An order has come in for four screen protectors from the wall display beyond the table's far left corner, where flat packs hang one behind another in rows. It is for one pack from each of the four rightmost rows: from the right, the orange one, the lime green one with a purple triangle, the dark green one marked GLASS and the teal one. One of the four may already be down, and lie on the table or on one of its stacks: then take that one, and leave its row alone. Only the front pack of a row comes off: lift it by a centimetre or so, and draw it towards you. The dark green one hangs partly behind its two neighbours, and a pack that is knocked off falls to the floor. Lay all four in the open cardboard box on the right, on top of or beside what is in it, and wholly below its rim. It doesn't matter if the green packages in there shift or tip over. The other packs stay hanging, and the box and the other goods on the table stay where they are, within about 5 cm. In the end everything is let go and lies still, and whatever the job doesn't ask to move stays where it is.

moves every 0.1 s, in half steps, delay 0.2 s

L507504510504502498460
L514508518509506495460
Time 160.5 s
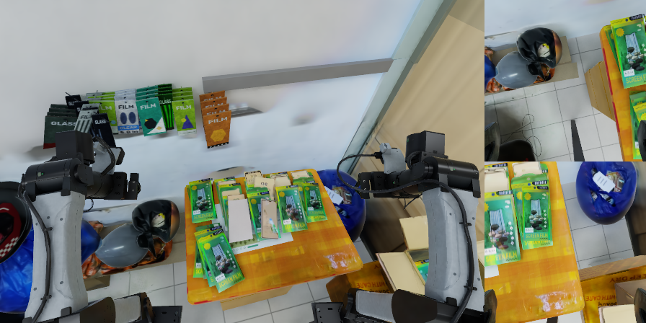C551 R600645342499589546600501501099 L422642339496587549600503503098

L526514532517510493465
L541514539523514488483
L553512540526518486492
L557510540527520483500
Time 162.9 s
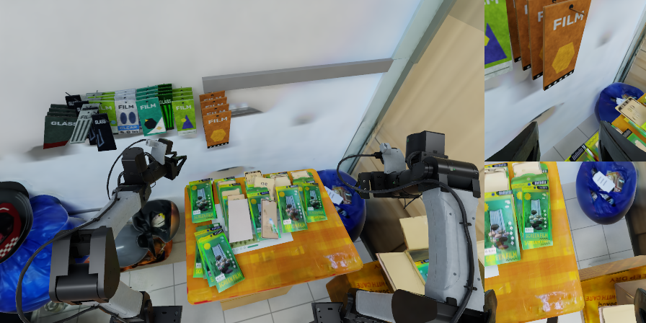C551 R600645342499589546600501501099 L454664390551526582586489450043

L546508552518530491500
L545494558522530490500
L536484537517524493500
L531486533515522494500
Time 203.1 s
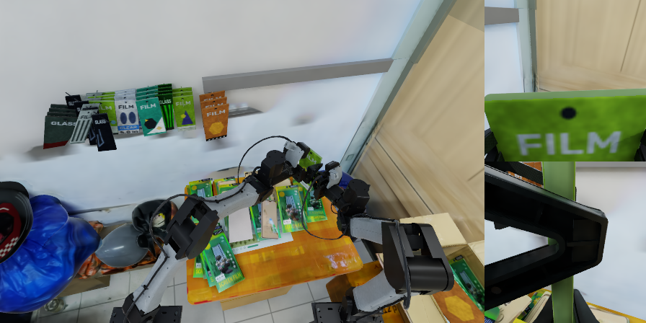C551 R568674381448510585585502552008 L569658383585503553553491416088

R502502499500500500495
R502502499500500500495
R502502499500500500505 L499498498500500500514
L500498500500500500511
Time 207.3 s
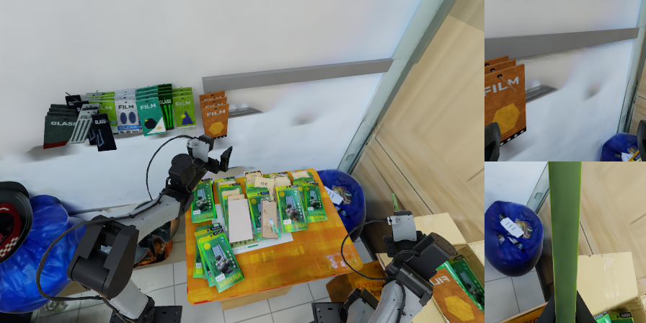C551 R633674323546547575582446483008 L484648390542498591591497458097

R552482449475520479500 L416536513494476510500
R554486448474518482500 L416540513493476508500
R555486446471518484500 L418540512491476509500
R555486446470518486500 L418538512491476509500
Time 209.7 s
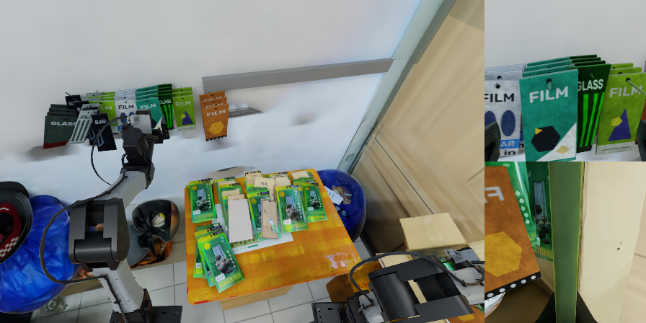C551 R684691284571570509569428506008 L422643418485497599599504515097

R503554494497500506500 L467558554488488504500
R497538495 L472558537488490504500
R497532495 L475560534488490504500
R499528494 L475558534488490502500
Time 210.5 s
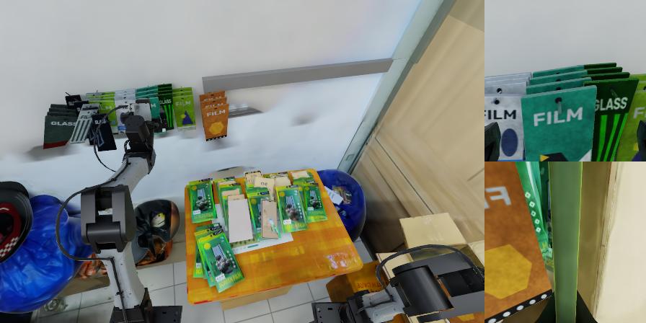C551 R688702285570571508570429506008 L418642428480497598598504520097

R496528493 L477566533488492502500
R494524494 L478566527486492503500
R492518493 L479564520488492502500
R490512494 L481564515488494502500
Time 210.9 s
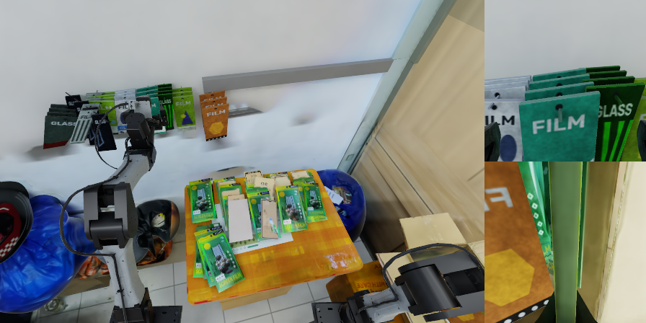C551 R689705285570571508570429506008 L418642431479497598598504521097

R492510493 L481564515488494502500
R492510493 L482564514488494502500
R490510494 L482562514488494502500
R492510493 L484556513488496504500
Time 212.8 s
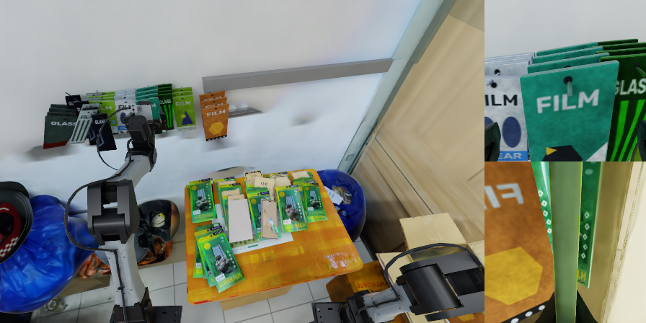C551 R688707284569572508572430507008 L415650433476502597597506524098

R499520498 L497508515
R497526499 L498516517
R497528499 L497516515
R498528501 L497514515
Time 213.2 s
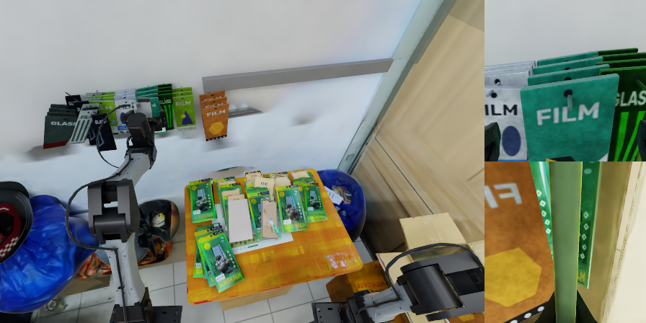C551 R688708284570571508570429507008 L415648435476501597597506524098

R498528501 L497512515
R498526501 L497512515
R496526500 L495512516
R496526502 L495514516
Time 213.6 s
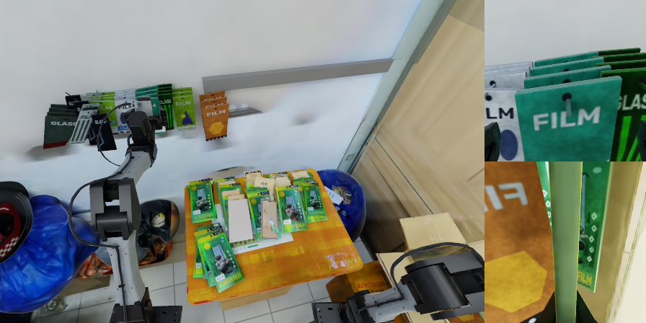C551 R688710284570571508571430507008 L414648437476501597597506524098

R498526501 L495512516
R498528501 L495514516
R496528502 L493512517
R496526500 L492514515
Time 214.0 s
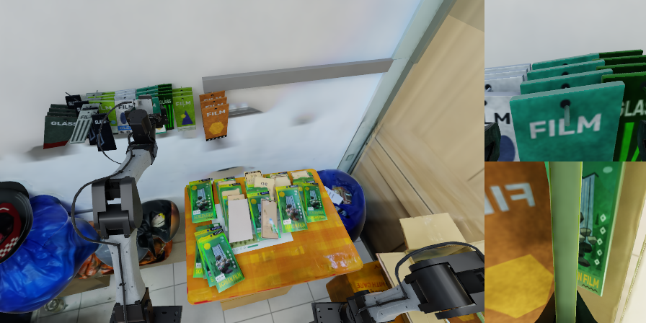C551 R688713284570571508571429507008 L414648439476501597597506524098

R496528500 L492514515
R494530501 L491514516
R494530501 L492514515
R492532502 L490514515
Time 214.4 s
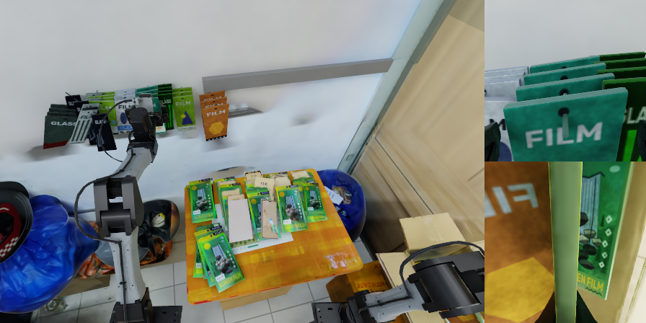C551 R689715284571570507570429507008 L414648442476501597597506524098

R491536500 L490514515
R489538501499498507500 L490514515
R487540500499498507500 L489516513
R487542500500500509500 L490516512
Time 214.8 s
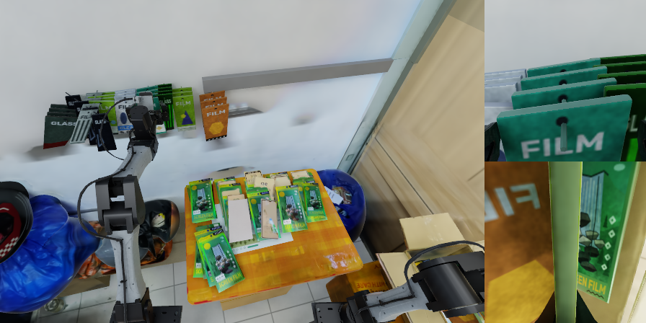C551 R690716284572569507569428507008 L414648444476501597597506524098

R485542501500500509500 L490516510
R500500500500500500500 L500500500500500500500
R500500500 L500500500
hold
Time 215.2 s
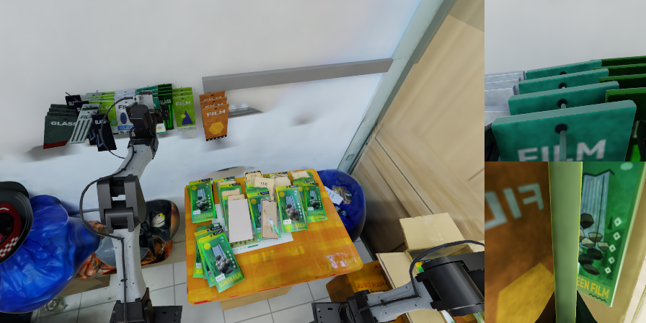C551 R690718283573568507568427507008 L414648445476501597597506524098

hold
L498504501
L496508502
L494512501
L492514502
L490516503
L490518503
L490518503
L490520503
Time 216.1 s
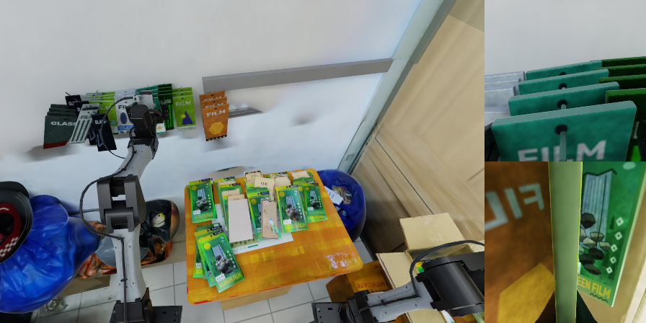C551 R690718283573568507568427508008 L413648445476501597597506524098

R501498502502500499527 L490520503496502500495
R501498502502500499527 L490520503496500500495
R504496503501500497514 L493518504497500499490
R504496503 L499514503498502501490
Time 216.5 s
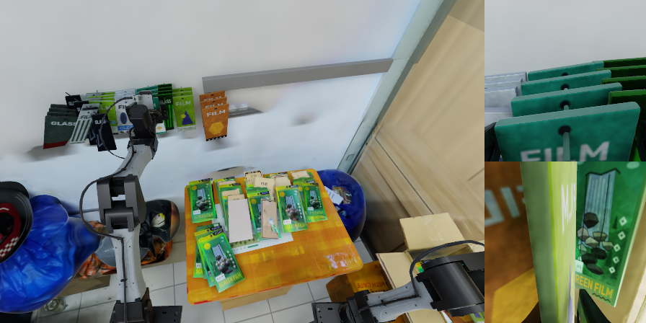C551 R690718283572569507569428508034 L412648445475501597597506525094

R504496503 L501508502498502501490
R504496503 L500508500498500501490
R504496503 L500506500498500501495
L500508500498500501495
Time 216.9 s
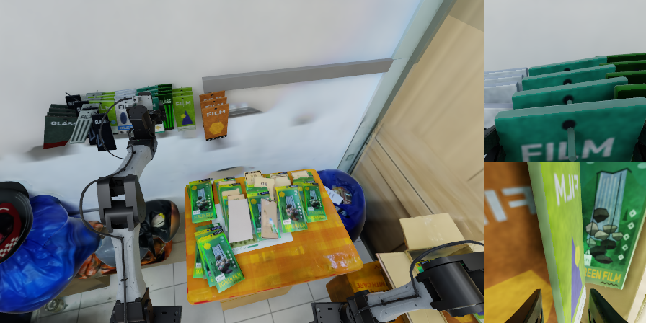C551 R690718283572569507568427508034 L412649445476501597597506524089

R496492500 L500502500498500501495
R488488499 L500496500498500501505
R479474500 L501490497
R467470497 L501484497
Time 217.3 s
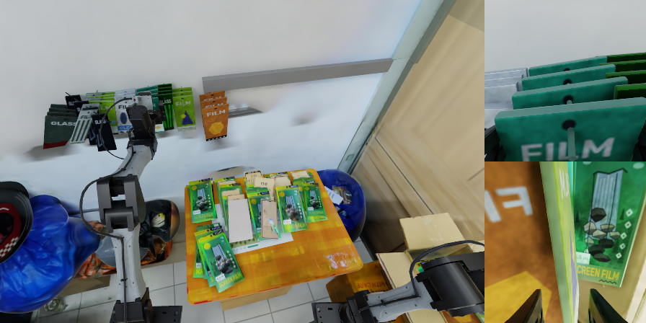C551 R690716283574567507567426507034 L412649445476501597597506524089

R460462497 L502482487
R460456497 L506480477
R462454497499500503512 L510482459500502500500
R465456498499500503512 L514484441500504500500
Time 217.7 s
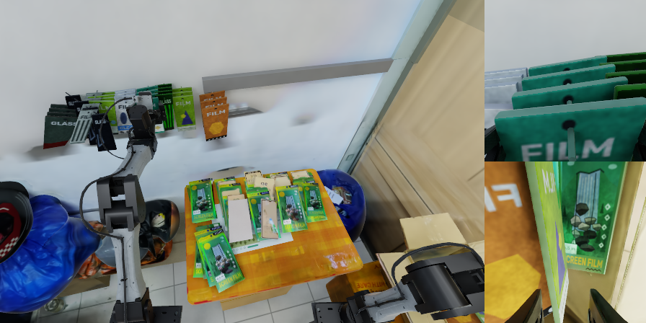C551 R686708283574567507567426507034 L412649445476501597597507524089

R467458497499500503506 L517492430496506500500
R472454499 L519486426497506499500
R477448499 L525450419507508501500
R481442499 L527406415518510500500
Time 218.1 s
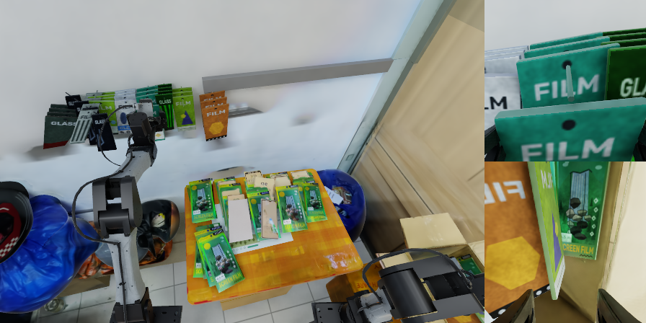C551 R680701282572569507569428507046 L414659437477510597597508522089

R481438503502500495500 L533388414521510500500
R480438506503498494500 L540400417518512500500
R476444510506498494500 L546420421516514500500
R474446519509498495500 L553434426515516499500
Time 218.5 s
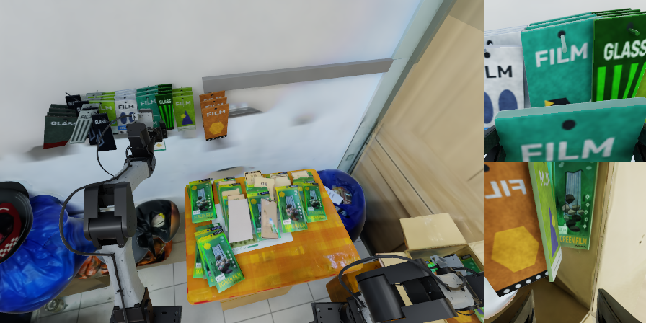C551 R675693281572569507568427506046 L416656425480508598598507519089

R469452528514496497500 L560440429512516498500
R467454536518494495500 L571438433512518498500
R464460542522492495500 L582434438514520497500
R461466546525490496500 L587432442516522496500
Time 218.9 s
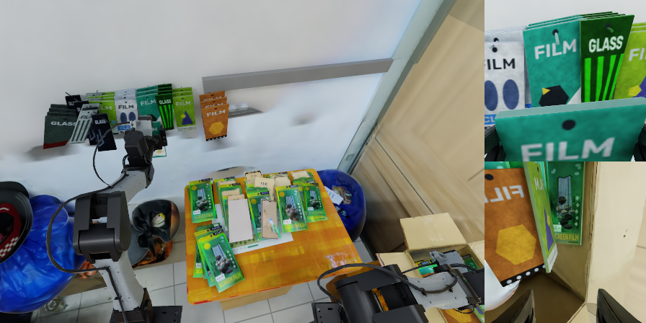C551 R669685283574567510567426503046 L421656416485509599599507514089

R458480549527490499500 L587438447516522496500
R456492553527488504500 L589442450513522495500
R451506553528486506500 L590446456512524493500
R449518552528486510500 L592446460512524493500
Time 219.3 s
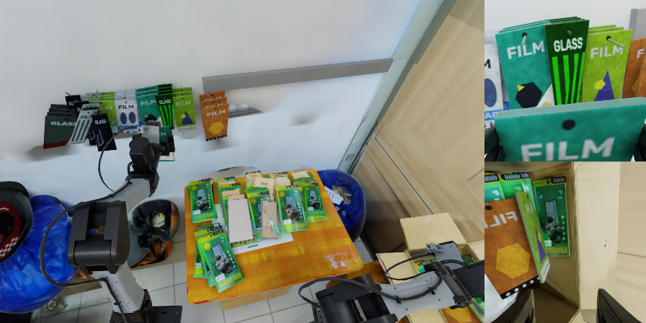C551 R664677290577560521562421496046 L432655410495508600600507505089

R447522553529486512500 L591446463514524492500
R448522555529484512500 L592446464514522492500
R448522555530484514500 L590446465513522491500
R448522555528482514500 L590446465511522492500
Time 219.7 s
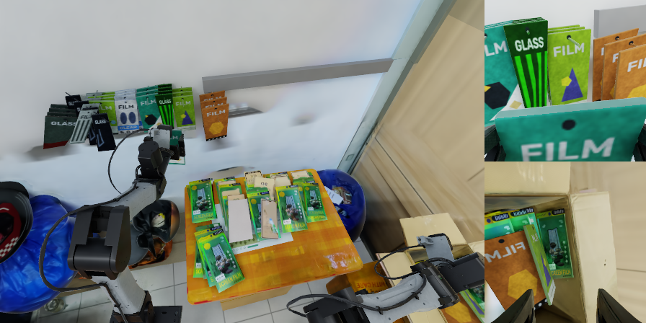C551 R658676297576555534561422488046 L444656407505508600600506494089

R444518557531480515500 L595446465513524491500
R439520560530478518500 L600446462512526489500
R448520551525480516500 L586448465510522490500
R446520552526480518500 L588452465510524490500
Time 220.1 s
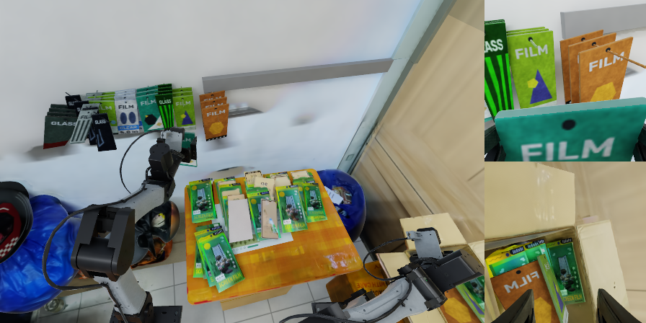C551 R650675305572549550564425482046 L457656405516507598599505484089

R442522553526478520500 L592454464510524490500
R449518548523480517500 L584454466509522491500
R452516546521480518500 L582460467506522490500
R451516544521478518500 L577462470506520490500
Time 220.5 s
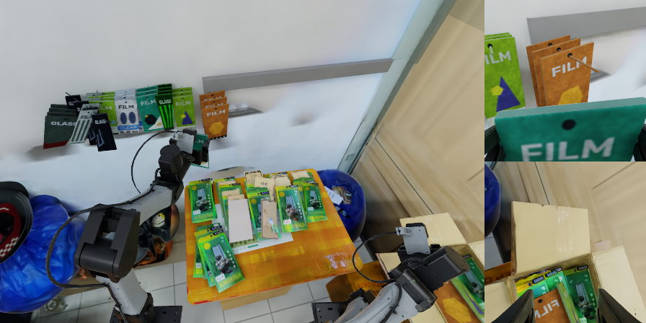C551 R642675313563545563569431479046 L469655403526506596596504473089

R443516551522474520500 L590464470506522490500
R436514555523470522500 L602466470506526490500
R443516546518474522500 L589468475506522490500
R442516545517474523500 L589466480506522490500
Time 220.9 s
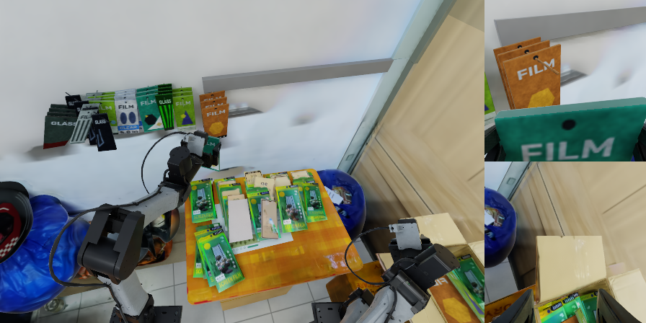C551 R635674321553539575575438480046 L481656399535506593593502464089

R437516547517472523500 L592460481508522489500
R445516541514474522500 L585456482508522489500
R447518537512476523500 L584458478507522487500
R447518537512476523500 L582458479507520487500
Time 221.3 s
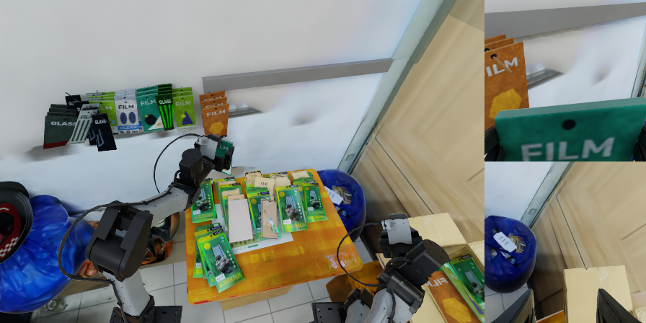C551 R627673328539534585582445484046 L493658397545507589589501455089

R440520541510472524500 L588458478507520487500
R439524539507472526500 L592458478507522487500
R441526538505472527500 L590458477505522488500
R441528538503472528500 L588458478505520488500
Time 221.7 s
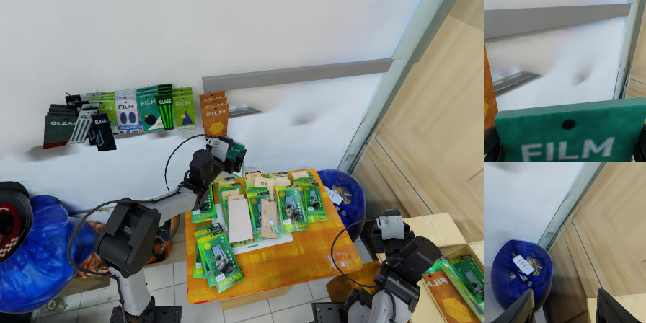C551 R619670334526528592587452490046 L504658396552507585585499448089

R441528538501470527500 L589460475505520488500
R440530537501470527500 L591464474503520489500
R439530535501470527500 L589466475503520489500
R436530534498470526500 L589466475503520489500
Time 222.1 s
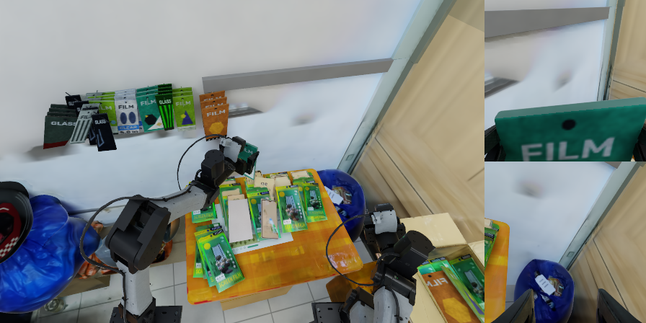C551 R611670341510523597592460500046 L515658394560506580580498440089

R436530534496470527500 L588466473502520490500
R438528533496472527500 L588466473502520490500
R438530533495472525500 L589464471502520490500
R440530532494472526500 L589464471502520490500
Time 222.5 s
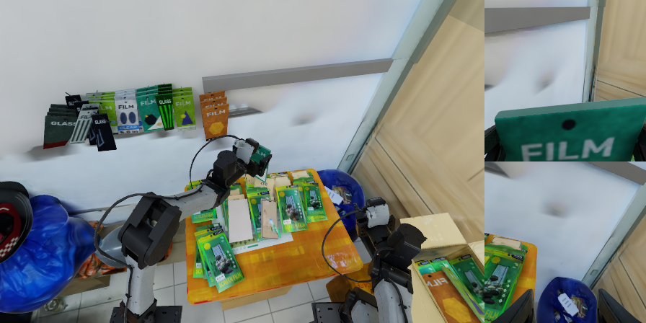C551 R602669347493519598594469512046 L527660392566506575575497434089

R440532532493472524500 L589466471502520490500
R440530532493472524500 L589466471501520488500
R440526532493472524500 L589466471501520488500
R440522532493472524500 L588466469499520489500
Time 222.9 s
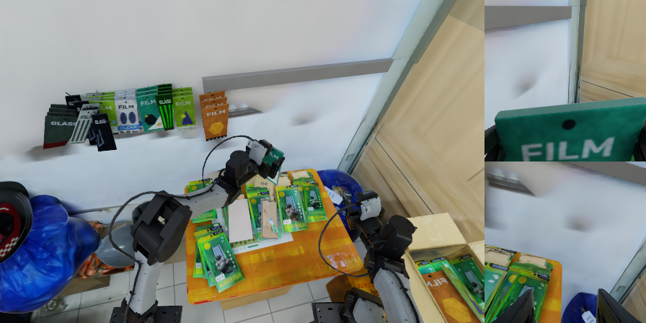C551 R594669353478515596594478525046 L539660390572505569569496428089

R441516534492472523500 L588466469500520491500
R443510537493474522500 L587464467502520490500
R450498538497476520500 L583464469502518490500
R454500533496478518500 L574464469500516491500
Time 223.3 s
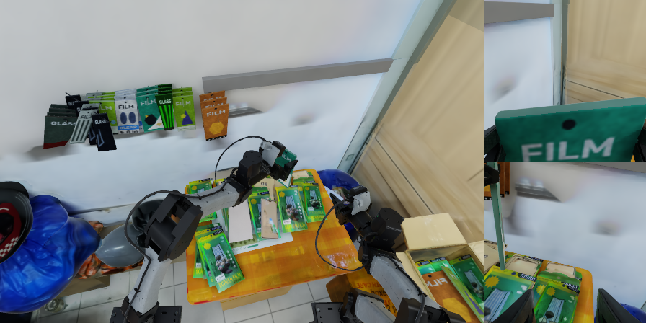C551 R586673359464514592592489537046 L551661389578505563563494423089

R460502528495480516500 L564464471500514491500
R471502518497486511500 L545460474502510490500
R475502518496488509500 L540460477502510490500
R477502517497490506500 L540462477500508491500
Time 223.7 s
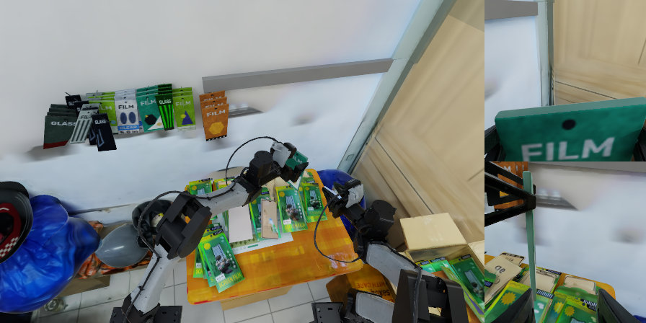C551 R581672364456512589589496545046 L559662387581506559559493419089

R478502518497490506500 L541462476500510491500
R479502516498490505500 L540464474500510491500
R479502516498490505500 L538462473500510491500
R479502516498490505500 L536462474500508491500
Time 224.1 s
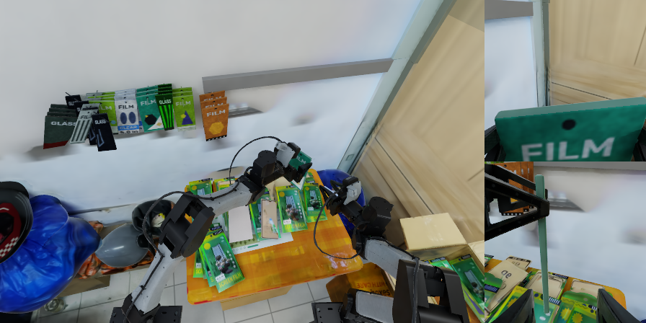C551 R579672366453511588588499547046 L563662387582506557557493418089

R479502516497490504500 L538462473500508491500
R483504511497492504500 L534462475502508490500
R486502508498494501500 L526462477502506492500
R487504505498494501500 L520462478501506493500
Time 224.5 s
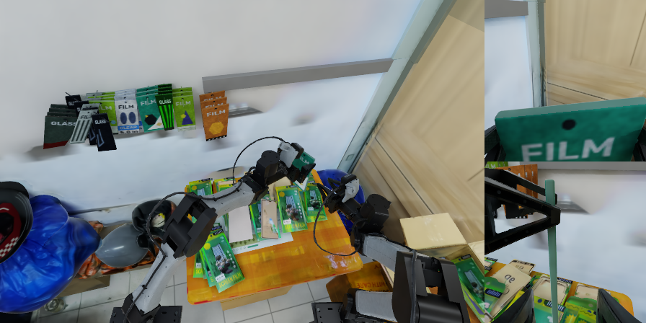C551 R577672368451510586587501550046 L565662386583505556556492417089

R487504505 L518460479502506492500
R489504506 L518458479502506490500
R489504506 L518458479502506490500
R493502504 L516462480501504493500
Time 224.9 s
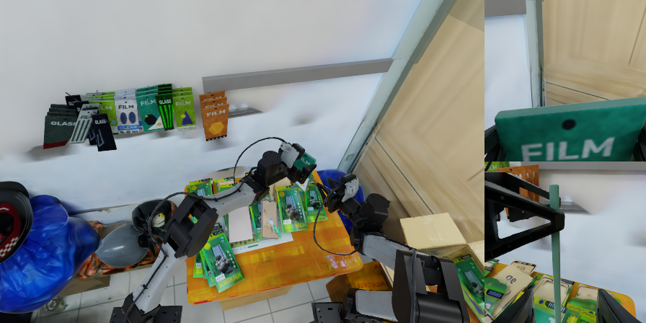C551 R577672368450510586586502550046 L566662386583506555555492417089

R494500501 L510472485502504495500
L503478494
L497482499
L496484502
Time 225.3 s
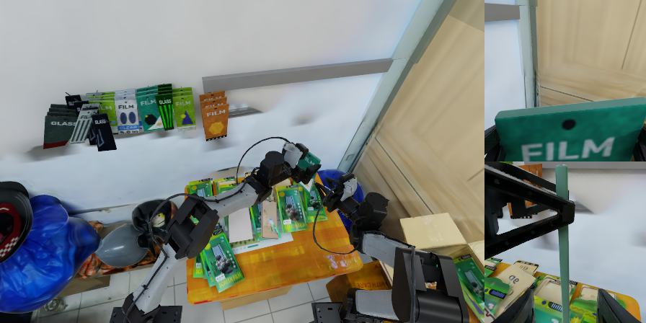C551 R576673368448510585586502552046 L569660384585504553553490416089

L496488502
L496488500
L496488500
L496488500
L496488500
L496488500
L496490500
L496490502
L496490500
L496490500
L497492499
L497494499
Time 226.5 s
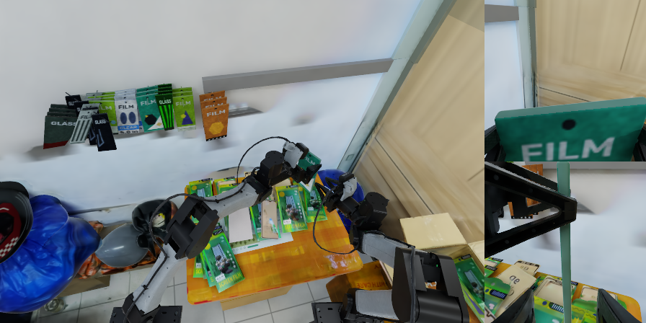C551 R576672368448510585585502552046 L569659384585503553553490416089

hold
hold
L500506500
L500504500
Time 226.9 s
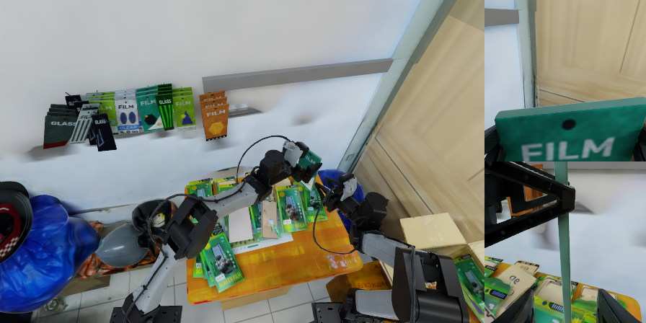C551 R576672368448510585585502552046 L569657383585502553553491416089

R494502514 L500506500
R486506528 L500504500
R480506543 L500506500
R479504550 L500506500
R482502551500508500500 L500504500
R487502548500508500500 L500504500
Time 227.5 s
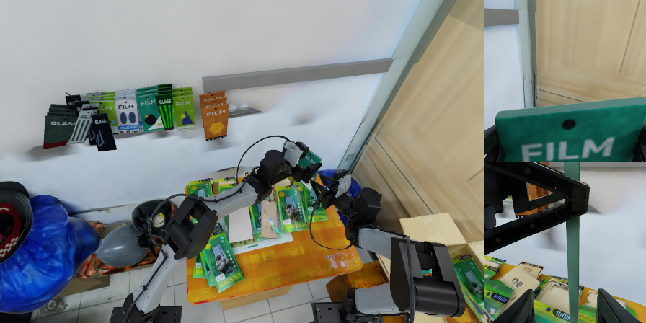C551 R571674373445511583583502555046 L569657383585502553553491416089

R495500537501510502495 L500504500
R501500527501510502495 L500504500
R506500515499508503490 L500504500
R508498511499508503490 L500504500
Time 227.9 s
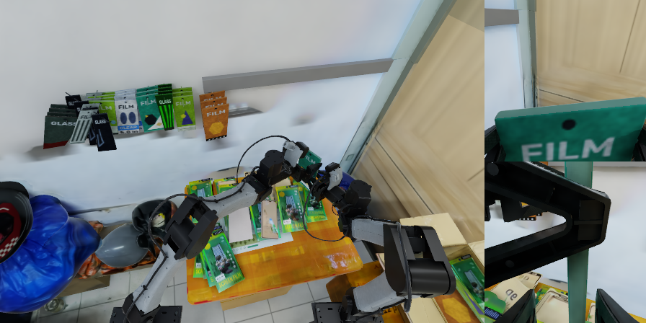C551 R567674379445511583584502555041 L569657383585502553553491416089

R508498507501506502490 L500504500
R510498506500506500490 L500504500
R509500504500506500490 L500504500
R507498505500506500490 L500504500
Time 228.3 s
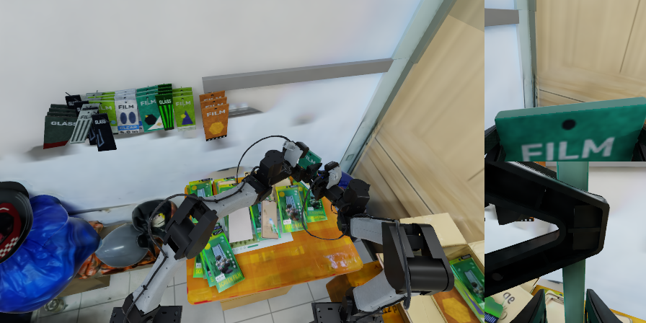C551 R567674380446511584584502554026 L569657383585502553553491416089

R506500503500504500490 L500504500
R505500502500502500491
R503500501498502501493
R502500499499500503495
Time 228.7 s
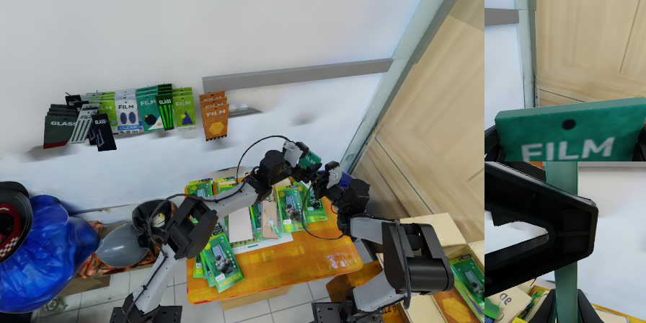C551 R568674381448511585585502552010 L568658383585502553553491416089

R500500500499500503495
R500500500499500503495
R502500499499500503495
R502500499499500503505 L500502500500500500514
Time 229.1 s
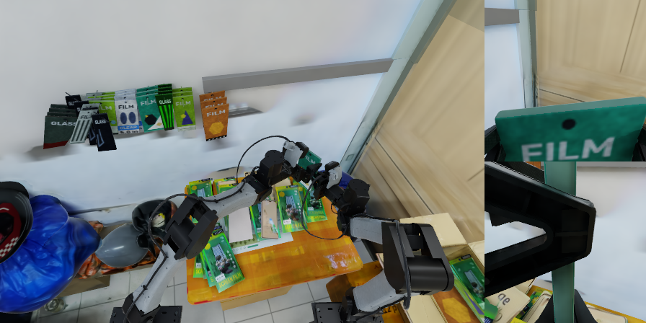C551 R568674381448511585585501552008 L568658383585502553553491416089

L500502500500500500510
L502502499500500500507
hold
hold
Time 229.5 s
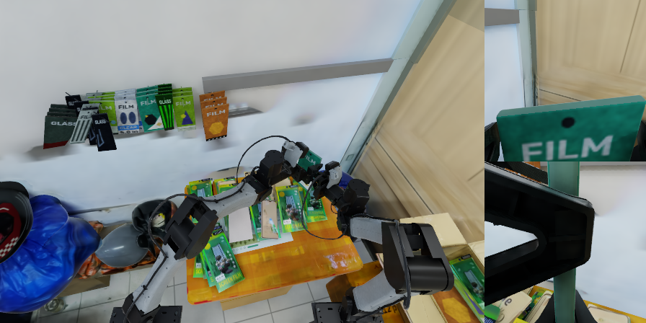C551 R568674381448511585585504552008 L568658383585502553553491416097

hold
R510500506 L488502495
R520500512 L478502489
R540496511502502495500 L464500479
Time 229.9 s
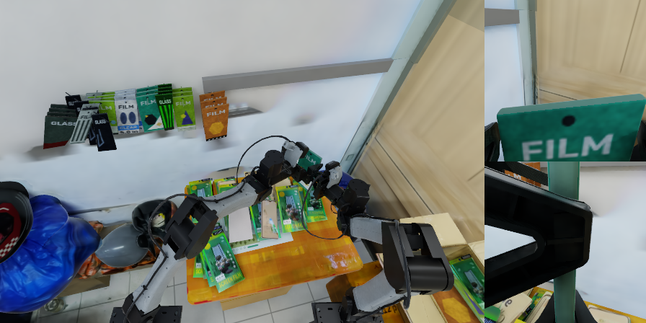C551 R568674381448511585585504552008 L568658383585502553553491416097

R556490507502504492500 L454492473
R556486486504508486500 L443488478500498500500
R550478466507510483500 L436490487500494500500
R543468450508512480500 L434494499501490502500
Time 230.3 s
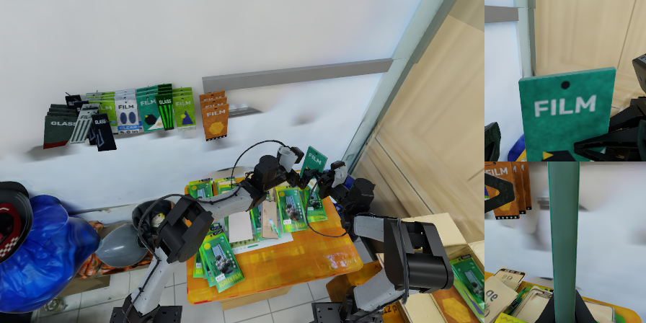C551 R577677382453515587588504547008 L562658378585503553553490415097

R545474440505514479500 L433498506501488502500
R547484439501516477500 L432500516501484502500
R550488441503520476500 L431498523504482503500
R553488442503520476500 L429498529504480503500
